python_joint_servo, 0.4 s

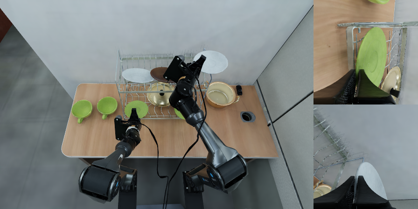R joints 26 75 -72 -67 53 4, 385 -125 368, 90 -33 -29, 14 -41 90, 6. L joints -17 69 -14 -58 -15 -44, 276 131 79, 77 2 -64, 64 2 77, 7. Camera -141 29 936, 51 -1 -86, 1 -100 1
right.servo_j([0.460, 1.312, -1.248, -1.172, 0.922, 0.076])
right.gripper.move(0.006)
left.servo_j([-0.302, 1.199, -0.237, -1.020, -0.255, -0.763])
left.gripper.move(0.007)

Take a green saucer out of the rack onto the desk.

right.servo_j([-0.068, 1.117, -0.975, -1.264, 0.430, 0.162])
right.gripper.move(0.000)
left.servo_j([-0.324, 1.083, -0.283, -1.639, -0.231, -0.147])
left.gripper.move(0.000)
